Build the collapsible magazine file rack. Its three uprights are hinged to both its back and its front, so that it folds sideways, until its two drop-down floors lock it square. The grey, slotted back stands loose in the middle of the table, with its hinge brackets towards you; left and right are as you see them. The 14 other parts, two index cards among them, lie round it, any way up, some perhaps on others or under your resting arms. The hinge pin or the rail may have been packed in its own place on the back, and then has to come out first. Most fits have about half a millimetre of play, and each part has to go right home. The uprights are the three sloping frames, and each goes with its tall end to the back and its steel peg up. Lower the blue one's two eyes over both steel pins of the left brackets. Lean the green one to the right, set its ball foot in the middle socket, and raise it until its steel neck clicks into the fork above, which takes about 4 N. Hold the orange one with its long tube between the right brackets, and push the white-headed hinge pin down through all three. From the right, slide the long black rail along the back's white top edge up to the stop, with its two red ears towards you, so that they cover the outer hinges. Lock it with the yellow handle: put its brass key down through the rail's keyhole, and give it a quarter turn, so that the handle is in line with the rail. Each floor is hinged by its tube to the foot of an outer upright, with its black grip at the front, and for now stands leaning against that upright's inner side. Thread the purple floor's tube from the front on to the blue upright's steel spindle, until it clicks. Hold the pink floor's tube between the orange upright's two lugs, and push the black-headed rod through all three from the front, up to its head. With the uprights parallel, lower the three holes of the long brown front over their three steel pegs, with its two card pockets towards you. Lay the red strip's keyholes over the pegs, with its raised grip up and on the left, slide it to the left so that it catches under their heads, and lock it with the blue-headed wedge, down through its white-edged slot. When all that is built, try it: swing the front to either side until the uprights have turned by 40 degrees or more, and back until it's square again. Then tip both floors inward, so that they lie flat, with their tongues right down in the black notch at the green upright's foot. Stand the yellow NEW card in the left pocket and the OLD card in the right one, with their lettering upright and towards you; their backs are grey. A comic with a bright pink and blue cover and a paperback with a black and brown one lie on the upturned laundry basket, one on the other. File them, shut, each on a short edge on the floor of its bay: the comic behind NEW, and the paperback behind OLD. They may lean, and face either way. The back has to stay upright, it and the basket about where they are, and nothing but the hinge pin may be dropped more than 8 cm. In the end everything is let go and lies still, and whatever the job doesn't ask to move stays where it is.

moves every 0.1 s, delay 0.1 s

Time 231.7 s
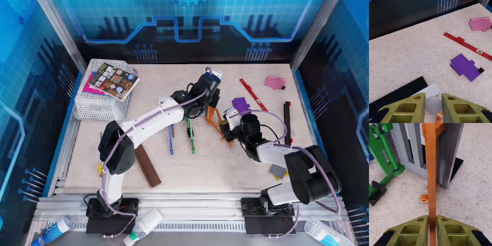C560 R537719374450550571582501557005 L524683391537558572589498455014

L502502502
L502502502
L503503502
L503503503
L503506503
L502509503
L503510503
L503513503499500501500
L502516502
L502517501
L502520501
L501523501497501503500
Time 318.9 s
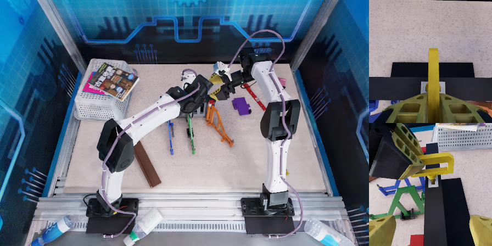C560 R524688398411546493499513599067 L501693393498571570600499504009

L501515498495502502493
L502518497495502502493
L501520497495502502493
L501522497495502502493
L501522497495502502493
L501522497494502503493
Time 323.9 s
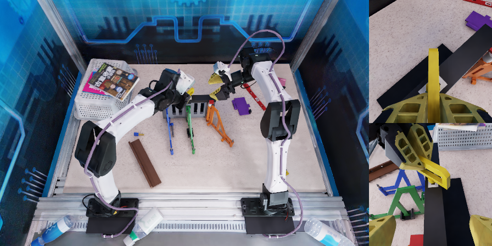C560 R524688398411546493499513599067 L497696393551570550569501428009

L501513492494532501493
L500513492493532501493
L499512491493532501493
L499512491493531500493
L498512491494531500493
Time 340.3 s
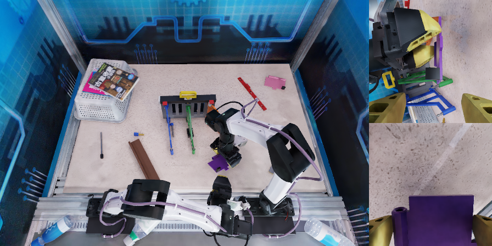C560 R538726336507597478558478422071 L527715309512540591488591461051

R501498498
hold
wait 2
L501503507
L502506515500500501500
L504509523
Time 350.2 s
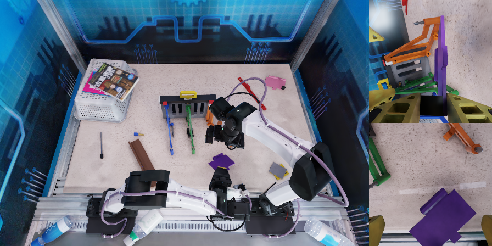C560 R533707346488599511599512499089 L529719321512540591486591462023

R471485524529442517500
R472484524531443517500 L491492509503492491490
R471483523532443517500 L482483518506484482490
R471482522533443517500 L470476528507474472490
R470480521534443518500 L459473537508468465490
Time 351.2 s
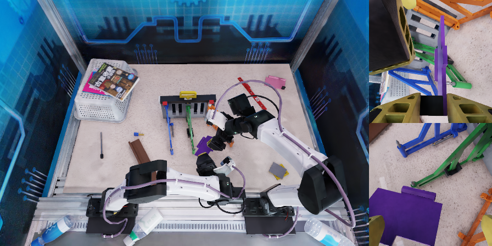C560 R523700354436575518524497597089 L511711332484535592554581478023

R482491509524464514500 L448509490496462465490
R486493507518473511500 L461513495492465461490
R488492508515480510500 L470515500488470458490
R489489509512486510500 L471515511485476458490
R490488509509491509500 L475512519483480455490
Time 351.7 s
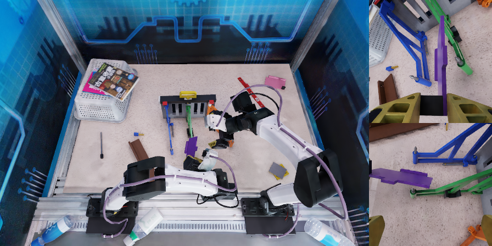C560 R521701354428569509495482598089 L500716333471552580587549500023

R491489510507494508500 L473513524486484462490
R492489511506495508500 L473518526489487471490
R492489511506496508500 L479521519492493483490
R492489511505496508500 L485520513495497490490
R492489511505497508500 L495512504496500493490
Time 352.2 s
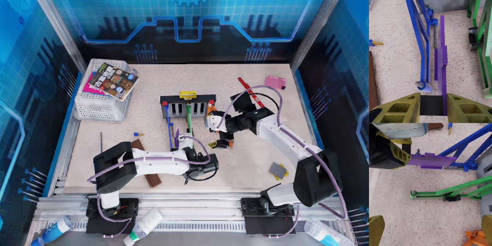C560 R521701354427568508493481598089 L489722344475567570597520515023

R492490511505497507500 L498504500497501494490
R493490511505497507500 L499499498497501495490
R493490511505497507500 L496498497497501496490
R493490511505497507500 L494498496496500497490
R493490511505497507500 L493498496496500498490
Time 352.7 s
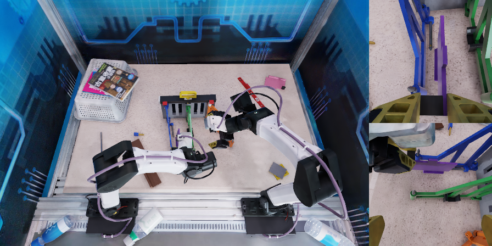C560 R521701354427568508492480598089 L490723345478568570598518513023

R493490511505497507500 L493498496496500497490
R493490510504498507500 L493498496497500498490
R493490509504498506500 L493498496497499497490
R494490509504498506500 L493497496497499497490
R494491509504498506500 L493497496497499497490
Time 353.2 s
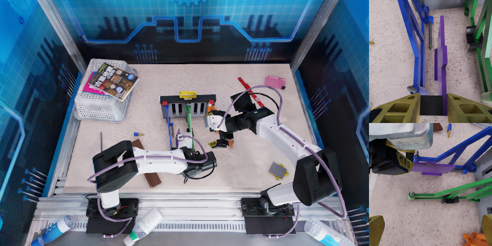C560 R520701354426567508492479598089 L490723345478568570598518513023

R494491509504498506500 L493497496497499498490
R494491509504498505500 L493497496497500498490
R495491508503498505500 L493497496497500498490
R495491508503499505500 L493497496497499497490
R495492508503499505500 L493497496497499497490
R495492507503498505500 L493497496497499497490
R495492508503498505500 L493497496497499498490
R495492508503498505500 L493497496497500498490
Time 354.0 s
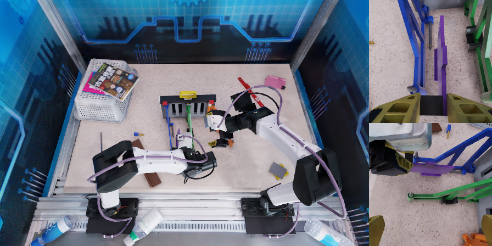C560 R520700355426566508492479597089 L490723345479568570598517513023

R495492508503499505500 L493498496497500498490
R495491507503499505500 L493499496497499499490
R495491507503499505500 L493500497497499499490
R495491507504498505500 L494499497497499499490
R495491507504498505500 L494499497497500499490
R495491507504498505500 L494499497
R495491507503499505500 L493501498
R495491507503499505500 L491502500498499499490
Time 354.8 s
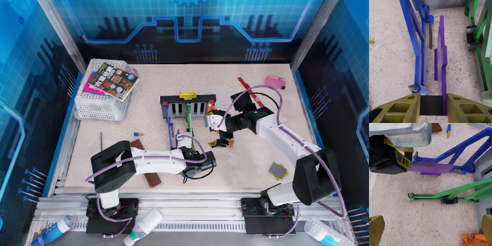C560 R520700355425566508492479597089 L490723345479568570598517513023

R495492507503499504500 L490503501498498498490
R496493506503499504500 L491503502498498498490
R496493506503499504500 L492503502498499498490
R496493506502499504500 L492503502498499498490
R496494506502499504500 L493502500
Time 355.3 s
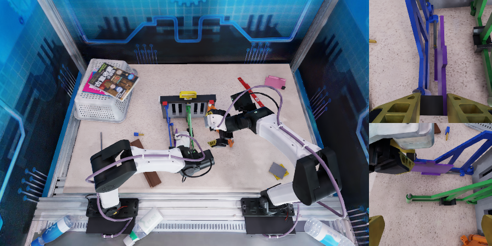C560 R520700355425565508492478597089 L488724346478569569597517515023

R496494505502499503500 L494500499
R497494506502499503500 L494500499
R497494506502499503500 L494499499
R497494505502499503500 L493499499
R497495505502499503500 L493500498
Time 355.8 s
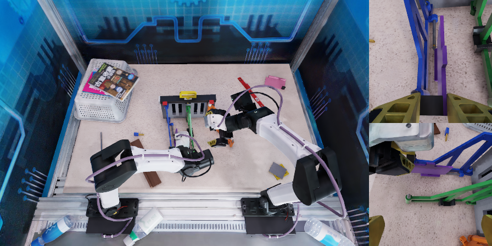C560 R520700355424565508492478597089 L488725346478569569598516515023

R497495505502499503500 L493499498
R497495505502499503500 L493499498
R497495505502499503500 L493499498
R497495505502499503500 L493499498
R497496504502499503500 L493499498
R498497503 L494500499
R498498502 L497500499
hold
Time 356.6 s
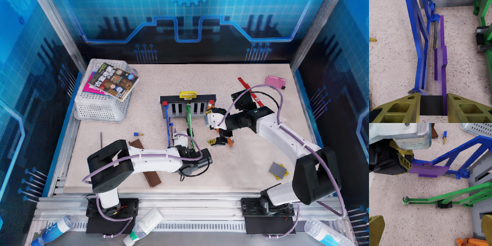C560 R519699356423563509492476597089 L487724346479570569598515515023

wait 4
L499501497
L500501494
L498501495500501501490
L497500495500503502490
L496500497500504503490
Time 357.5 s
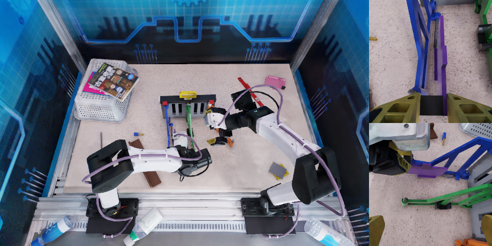C560 R519698357423563509491476597089 L486725346478570568597517515023

L498499498500505503490
L500498499500505503490
L501499500501505503490
L502498500501504501490
L503498500501503500490
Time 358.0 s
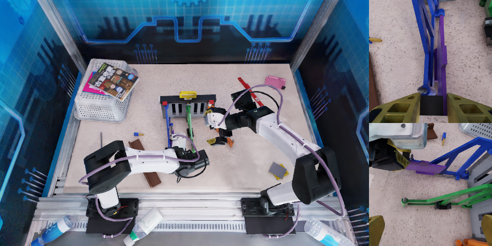C560 R519698357423563509491476597089 L484725345478570568597522510023

L504498501
L504498501
L504498501
L504498501
L504498501
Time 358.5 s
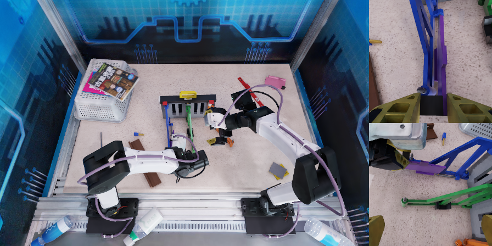C560 R519698357423563509491476597089 L484725345478570568597522508023

L504498501
L504498501
L504498501
L503498500
L503499500
L502499500
L502499500
hold
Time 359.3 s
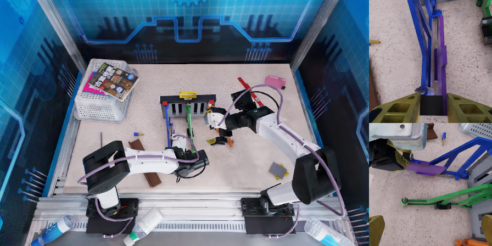C560 R519698357423563509491476597089 L484725345479570568597521508023

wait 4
L500499500
L499499501501501500490
hold
L499499501
L499499501
L499499500
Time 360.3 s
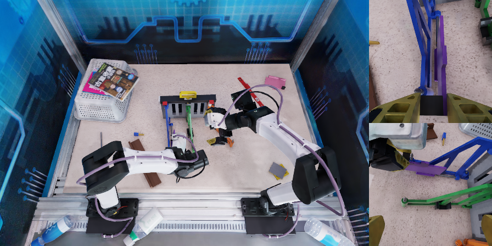C560 R519698357423563509491476597089 L484725345480570569598520508023

hold
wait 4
L499499502501501501490
L500499504
L500499505
L501499506
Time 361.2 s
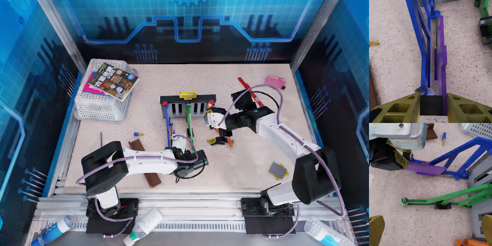C560 R519698357423563509491476597089 L484725345481570569598521506023

L500499507
L499499508
L499499508
L499499508
L499499507
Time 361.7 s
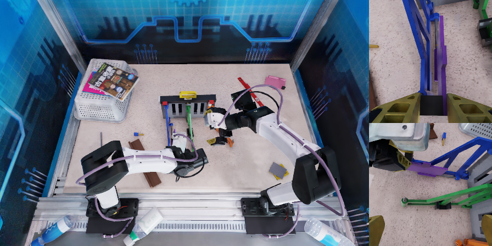C560 R519698357423563509491476597089 L484725347481570569597522506023

L499499507
L499499507
L499500507
L499500506
L499500505
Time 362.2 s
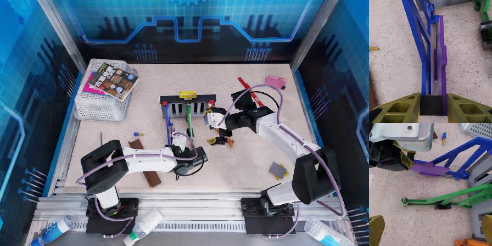C560 R519698357423563509491476597089 L484725348480569569597522506023

L499500504
L499500504
L499500504
L499500503
L500500503
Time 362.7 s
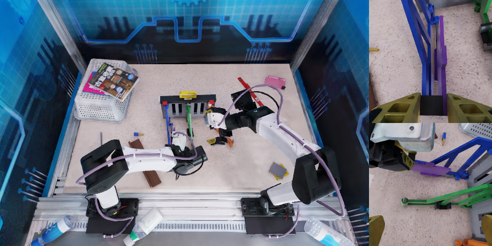C560 R519698357423563509491476597089 L484725348480569569597522506023

L500500502
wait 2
L501500504
L502500507501501500490
L502500509
L502500509
L502500510
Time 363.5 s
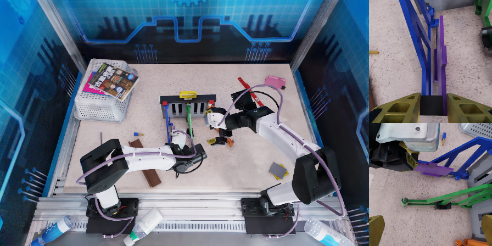C560 R519698357423563509491476597089 L484725351481569569597522506023

L502500510
L502500511500500499490
L502500511
L503500511
L504499511
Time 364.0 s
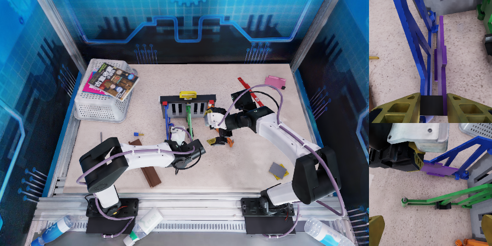C560 R519698357423563509491476597089 L483725354481570569597522505023

L504499511501500498490
L504499512
L504499513
L504499513
L504499513
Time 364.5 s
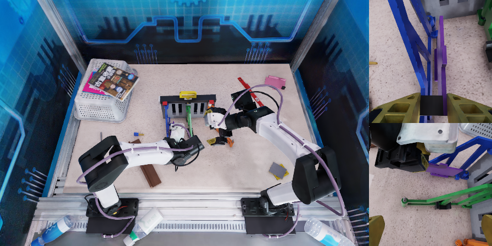C560 R519698357423563509491476597089 L483725357482570569598521505023

L504499513
L504499514
L503499514
L503499515
L503499515502499499490
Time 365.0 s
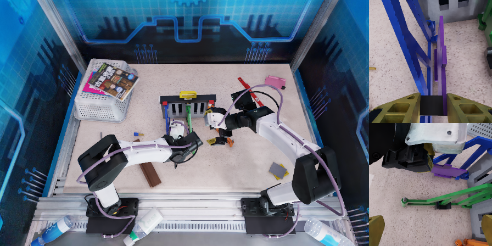C560 R519698357423563509491476597089 L482725359483570569598520504023

L502499515502498499490
L503499514502498499490
L503499513502498499490
L503499512502498499490
L503499511502498499490
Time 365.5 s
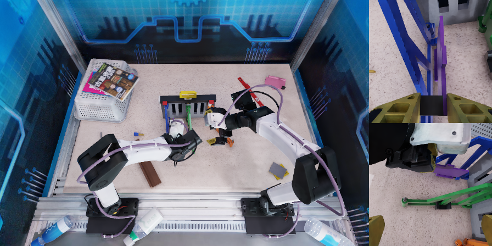C560 R519698357423563509491476597089 L482725360483570569598520504023

L503499511502498499490
L503499511502498499490
L503499511502498499490
L503499511502498499490
L503499511502498499508
L503499510
L502500507
L502499503502501500500
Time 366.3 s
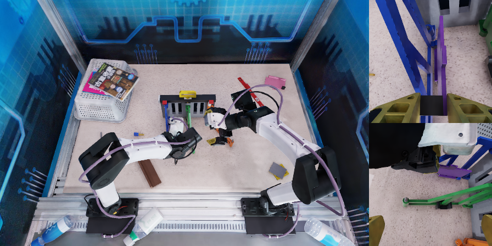C560 R519698357422563509491476597089 L482724363482570569598519506023

L502500498
L501500497
L501500497
L500501497501502501500
L500501497
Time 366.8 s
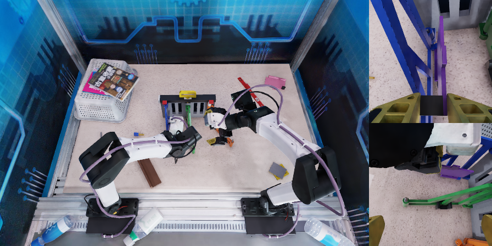C560 R519698357422563509491476597089 L482724364482570569598520505023

L500501497
L500501497
L500501497
L500500497
L500500497
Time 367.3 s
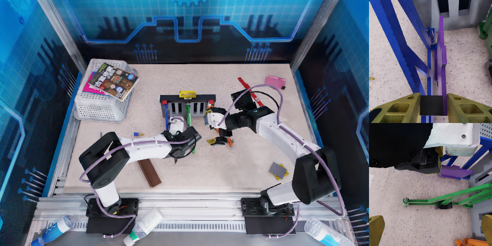C560 R519698357422563509491476597089 L482725364482569570598520505023

L500500497
L500500497
L501500498501499496500
L502500498502497491500
L501501498502496488500
L501500498501496486500
L501500498500496485509
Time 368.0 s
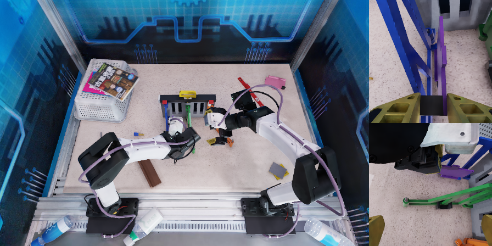C560 R519698357422563509491476597089 L482725364485568571599515507023

L501500498500496484500
L501500498500497484500
L501500498499497484500
L501500498499497485500
L501501497499497486500
